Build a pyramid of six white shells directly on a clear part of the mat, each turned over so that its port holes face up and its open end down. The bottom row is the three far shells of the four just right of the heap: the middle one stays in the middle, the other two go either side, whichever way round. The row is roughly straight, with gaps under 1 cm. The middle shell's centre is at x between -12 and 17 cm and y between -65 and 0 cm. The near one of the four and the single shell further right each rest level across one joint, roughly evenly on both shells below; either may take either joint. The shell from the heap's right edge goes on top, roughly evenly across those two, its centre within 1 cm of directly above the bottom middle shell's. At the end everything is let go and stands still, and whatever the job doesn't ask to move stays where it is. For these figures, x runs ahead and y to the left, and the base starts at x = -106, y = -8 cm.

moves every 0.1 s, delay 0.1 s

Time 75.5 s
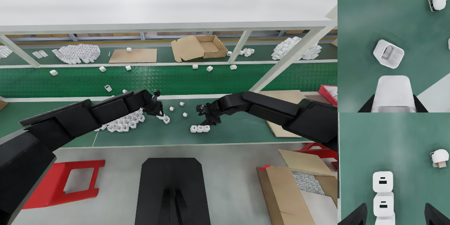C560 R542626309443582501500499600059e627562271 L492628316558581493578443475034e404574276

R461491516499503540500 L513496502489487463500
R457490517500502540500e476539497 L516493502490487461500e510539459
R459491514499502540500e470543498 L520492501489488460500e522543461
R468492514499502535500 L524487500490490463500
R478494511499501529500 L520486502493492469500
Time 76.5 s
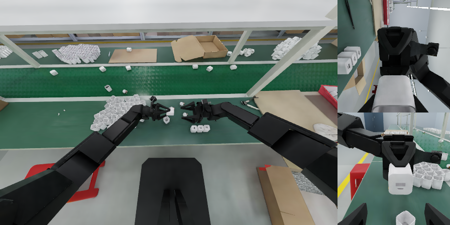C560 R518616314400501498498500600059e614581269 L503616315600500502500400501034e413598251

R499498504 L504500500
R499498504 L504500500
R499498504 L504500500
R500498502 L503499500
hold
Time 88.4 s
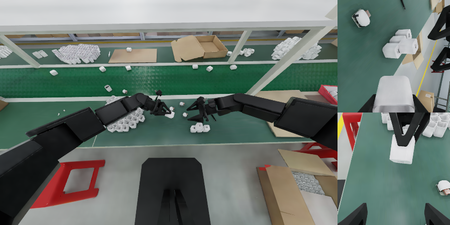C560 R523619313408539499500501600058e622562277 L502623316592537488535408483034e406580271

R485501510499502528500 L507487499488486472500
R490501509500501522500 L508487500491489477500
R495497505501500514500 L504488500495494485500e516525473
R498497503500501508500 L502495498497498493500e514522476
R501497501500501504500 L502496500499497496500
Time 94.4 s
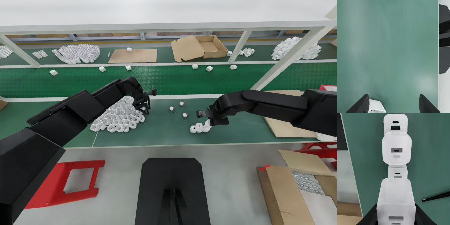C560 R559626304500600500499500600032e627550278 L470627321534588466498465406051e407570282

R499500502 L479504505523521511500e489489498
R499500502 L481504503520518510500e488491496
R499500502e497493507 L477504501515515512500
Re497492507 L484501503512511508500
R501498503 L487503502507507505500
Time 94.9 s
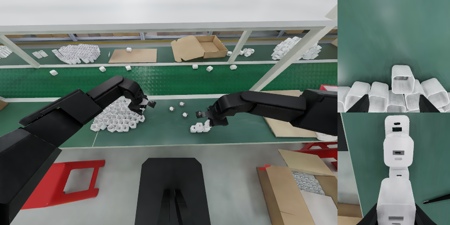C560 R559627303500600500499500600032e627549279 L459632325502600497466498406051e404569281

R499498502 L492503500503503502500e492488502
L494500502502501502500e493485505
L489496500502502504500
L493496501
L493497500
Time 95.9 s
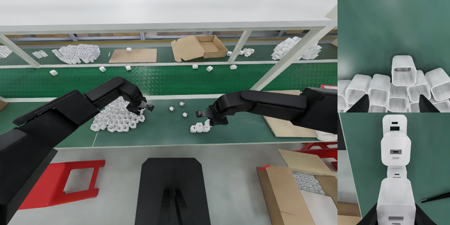C560 R559626304500600500499500600032e627548279 L457633324500600500463500407051e403568281

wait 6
R502506500499501499500 L499505503500499500495
R503513500 L497511505500499499495
R503519500 L499516504499498499490
R505522499 L502522500498497499490e506502503
R502523496 L507522496498499499490e507500506
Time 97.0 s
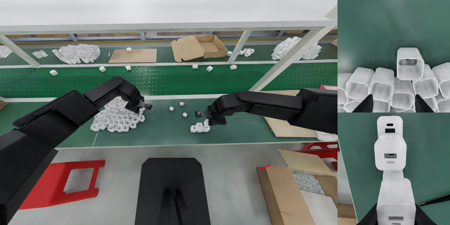C560 R558631305499600501499499600032e625550280 L455637327502600502467502406037e403568280

R500521497 L503518495498502502490
R499517498 L503510501499500501490
R499515498 L506508500499500500490
R500511497 L508506499499501499492
R501508497 L506504498e503494507
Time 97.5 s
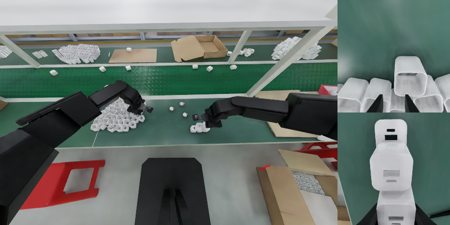C560 R557637305500600501499499600032e623554281 L454642327500600501466501406020e404569281

R502505498 L506503499e503493507
R503504498
R502504498 L502501500
R502504498 L503501500
R502503498
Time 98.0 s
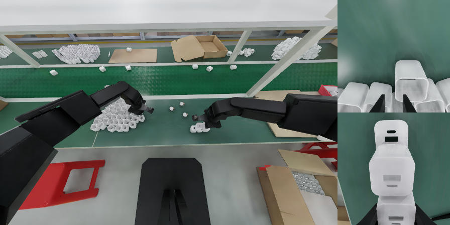C560 R557639304500600500499500600032e622554281 L455643326500600501465501406018e404567282

hold
L502500500
L503499499
L502499500
L503499499
L502499500
hold
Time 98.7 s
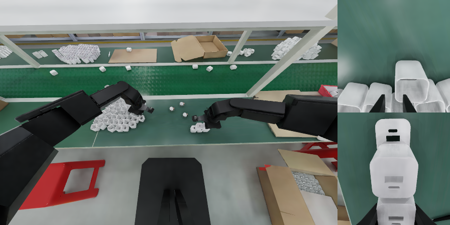C560 R557639304500600500499500600032e622555281 L455643327500600500465500406018e404567283

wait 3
L501500499
L502501498
L502501497
L502501497
L502500497
L501500498e500495503
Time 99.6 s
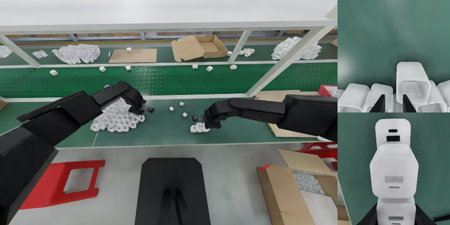C560 R557639304500600500499500600032e622555281 L455643327499600501465501406018e405567283

L502500497e500495503
L498498499
L499496502
L499497502
L500498501
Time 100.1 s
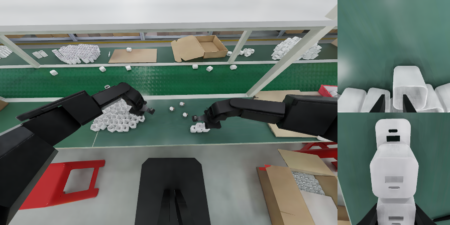C560 R557639304500600500499500600032e622555281 L456644326499600500465500406018e405567283

L500498500
hold
hold
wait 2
L498499499
L497499499500500502500
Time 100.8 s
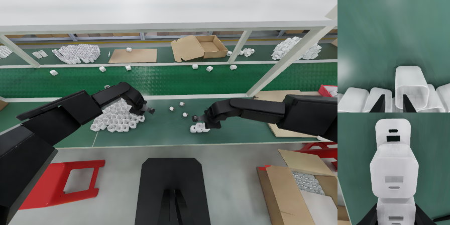C560 R557639304500600500499500600032e622555281 L456644326500600500465500406018e405567283

L496499500
L497499500
L496499500
L497499500
hold
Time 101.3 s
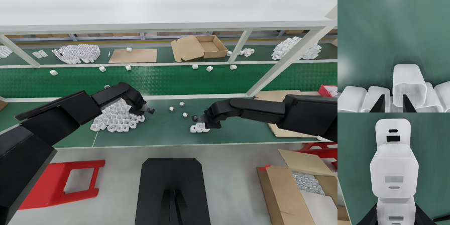C560 R557639304500600500499500600032e622555281 L455644326499600500465500406018e404566283

hold
hold
R500499500500500500528 L499502501
R500499500500500500528 L500505501
R499498500500500500518 L499509501
R499497501 L501512499
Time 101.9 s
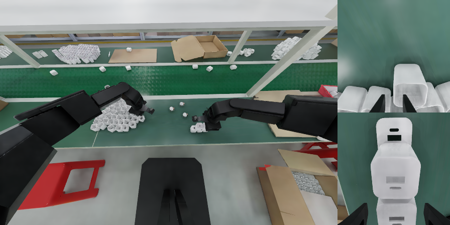C560 R557640304500600499500501600059e622555281 L455644326500600501464501407018e404567283

R499497501 L500513499
R499497501 L503513497
R499497501 L505511496
R499497500 L506509495
R499498500 L505507496499500500495
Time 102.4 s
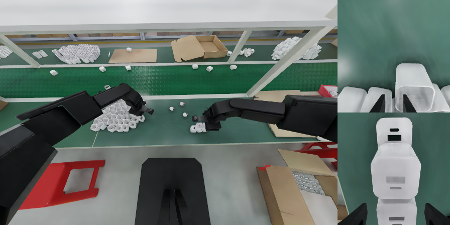C560 R557640304500600499500501600059e622555281 L454647327499600501465501406018e405567283

R499498500 L505506496499500500495e503500502
L505506495499500500493e503500502
L503504496499501500494
L504501500500500499495
L503500501500500500495
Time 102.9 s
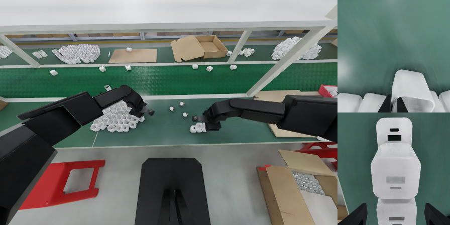C560 R557640304500600499500501600059e622555281 L454649326499600501465500406005e405567284

L503500500
L503500501
hold
R499489502501499501500 L502493502501500499505
R498479504503499502500 L501487504502501499500
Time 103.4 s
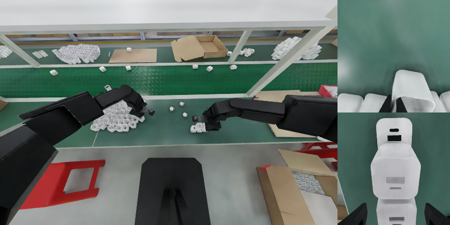C560 R557639304501600499500501600059e623555281 L455649326499600501465500406005e406567284

R497470506503499502500 L499479505
R499467505503499501500 L498471505503501499500
R499473505502499501500 L495468507504501500500
R499480500500500500500 L491468503
R499486501500501501500 L492474502501500501500
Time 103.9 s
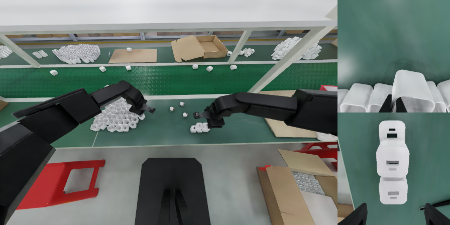C560 R557629304501600500498500600059e625550281 L456639327499600502464502407005e404564285

R496488502500502504500 L493479501500499501500
R494488505500502507500 L496486499497497499500
R492488507501502510500 L497490498496495499500
R490490509502502514500 L498495498492491498500e499488506
R490493509501502516500 L500498499489488495500e502489507
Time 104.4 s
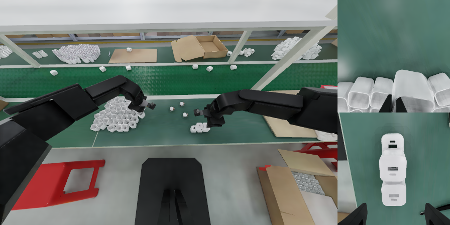C560 R553626305488599499500500600059e626549280 L459634325503600496469497405005e403561286

R488495510500502519500 L503498500486483494500
R486498511500503521500 L511498496482480491500
R487499512500504521500 L518498494479479488500
R485498512500503522500 L522496492476476486500
R484499512500503523500 L522496491476475486500
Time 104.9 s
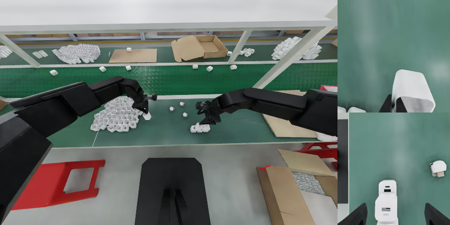C560 R540622308445584499499501600059e628552276 L470631322536587466502463407004e406561288

R482500512500502523500 L525497487475476485500
R481501512500502522500 L527497482474477484500
R476500512500502524500 L529498481474477484500
R476499511500502524500 L530494483474477483500
R479501511499502523500 L531490483474477482500
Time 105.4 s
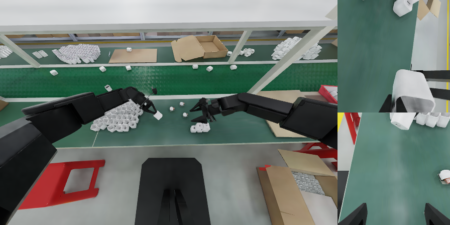C560 R528620311413550499500501600059e625560274 L486628317577549461521421442004e407569284

R480500511499501523500 L531485486475477481500
R481500511499502522500e481528499 L528483488476477480500
R485500510500502519500e483526498 L522484493479478483500e495530464
R488499508500502517500 L517486494481481485500e497531461
R492498507500501513500 L515482499486483485500
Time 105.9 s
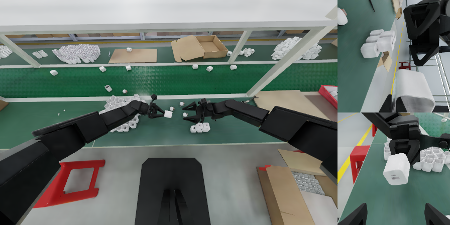C560 R520618313401515499499501600059e618571275 L498624315598513485511402484004e407580273

R493497506500501511500 L513484501490488489500
R496497504500501507500 L506490500494494495500e503514480
R499498503500501504500 L503496498497498499500e503514481
R500498503 L502495498
R500500503 L500493499
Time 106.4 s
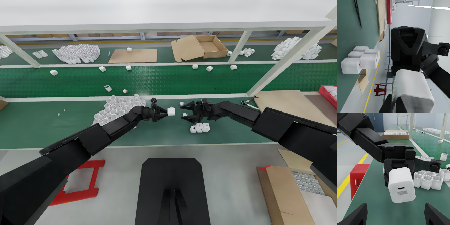C560 R518616315400500499499500600059e615574275 L503622315600501501501400502004e408589263

R499500502 L499493500
R499500502 L499494499
R499500502 L499494499
L499494499
L499496499
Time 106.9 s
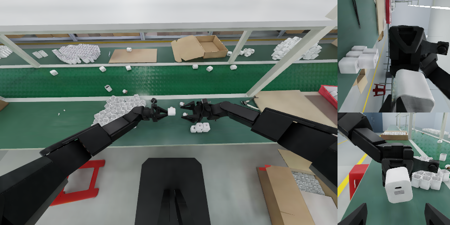C560 R517616315400500499499500600059e615574275 L503621316600500501500400501004e409590262

L498498500
L498499500
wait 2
R499498500504499500500
R498496500507499499500
R496494501510499499500 Le504509488
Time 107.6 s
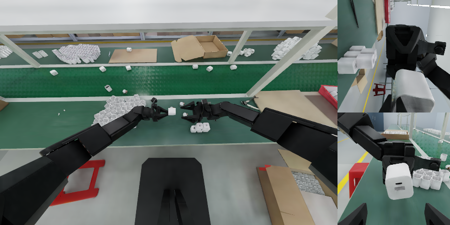C560 R518617315400501499499496600059e614575275 L503620315600500500500400500004e409590262

R496492500513499500500 Le506512485
R494490499510499501500 L503496502499498497500
R494492498508498501500 L506497499
R492495498505498500500 L502500498e509511488
R487495499 Le510514484
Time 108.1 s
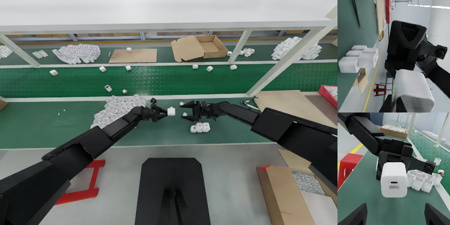C560 R517618316400504499498481598059e614575275 L502621315600501500501400500004e410592259

R480493498 L501496502
R478494498
R480494498 L498502499
R482494498 L498501499e509511485
R488494498 Le511513483
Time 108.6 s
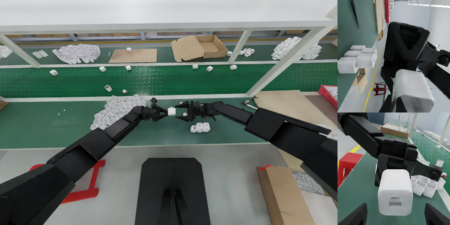C560 R508618316400504498497479598059e610577277 L502621315600502499502400500004e412596256

R492494498 L502496501499498497500
R496495498500500501495 L501498500
R497495498500500501495
R497495497500500501490
R497495497500499501490 L499499502
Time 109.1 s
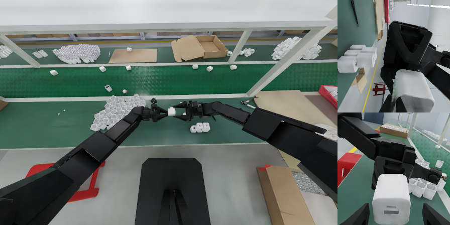C560 R507618317400505499498479598051e609578278 L503621315600500500500400501004e414598253

R497494496500499501490
R498495498500499501490
R499496498500499501490
R500498500500500500490
R500498500500500500490
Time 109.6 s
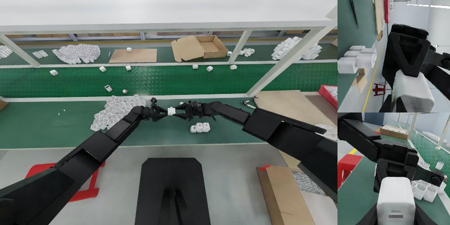C560 R506617316400503498497479598033e609578277 L503620315600500500500400500004e415599252

R500498500500500500490
R500498500500500500495
R500498500500500500495
R500499500500500500495 L500500499500500501515
R500499499500500500505 L500499499500500501515
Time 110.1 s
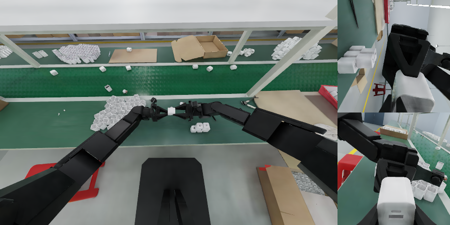C560 R506617316400504498497479598032e609578277 L503620315600500500500400500006e415599252

L500499499500500500510
L500497500
L500498500
L500497500
L499497501
R507497501 L493498502
R514495501 L487500503500499501500
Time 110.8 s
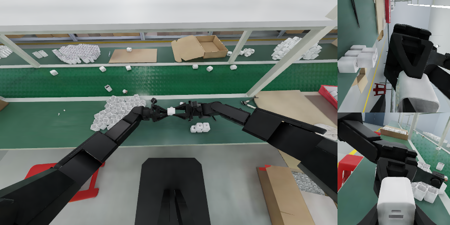C560 R506616315400503498497479598032e610577277 L503621315600500500500400500017e414599252

R525487498502500495500 L478502503e496501488
R534481496502501491500 L467503504e493500484
R538473493502501482500 L465503505499497501500
R536471491502501473500 L466503503
R535475485502501467500e534460486 L466503504
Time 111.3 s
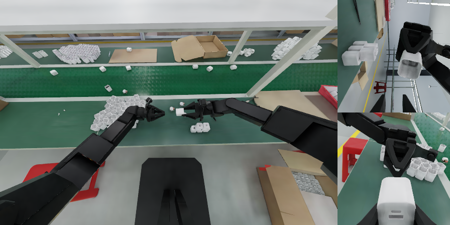C560 R522612313405532500495483598032e622567273 L493620315600500499500400500017e412599248

R535485482500502463500e526464489 L469504503e492497490
R533496480498502463500 L480502501499499500500e498501491
R534504482498501461500 L489501502
R531515482496502460500 L496502501
R528520484496502461500 L497502501
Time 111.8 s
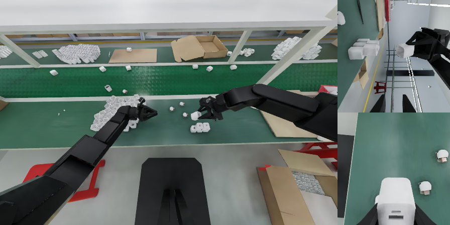C560 R542614306454589503494493600032e630553273 L485620315600500499500400500017e409598245

R520520489496502466500 L497502501
R511518493497501471500 L497502501
R506510498498501482500 L497501501
R505504502499503490500 L498501500
R506501505501503494500
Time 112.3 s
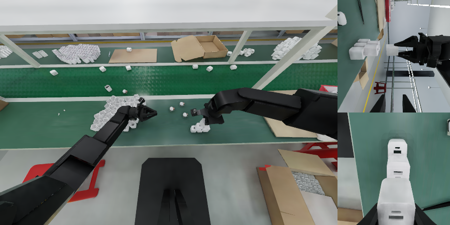C560 R551621303497600500498500600032e624553280 L484620315600500500500400500017e409598245

R499500502e497494506
R498500501e497494506
R500499502
hold
hold
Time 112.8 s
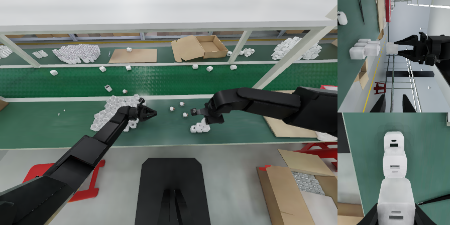C560 R552622304500600500500500600032e624551281 L484620315600500500500400500017e409598245

hold
hold
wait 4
R501504501
R501509501
R503513501
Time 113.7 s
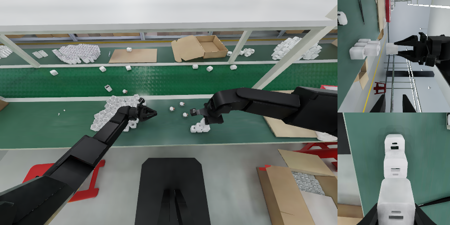C560 R551622304499600501499499600032e623551282 L484620315600500500500400500017e409598245

R504514500498500499500e496496506
R504515498e496495506
R505511501
R503505505
R503504502
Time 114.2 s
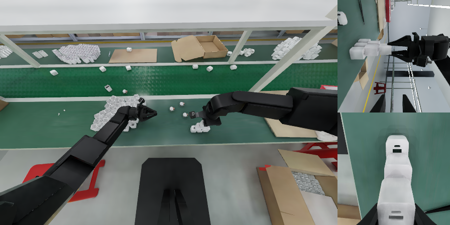C560 R551628303499600499498501600032e622551284 L484620315600500500500400500017e409598245

R503503501
R502502500e499496502
R502502500e499496503
R502500501
R501500502
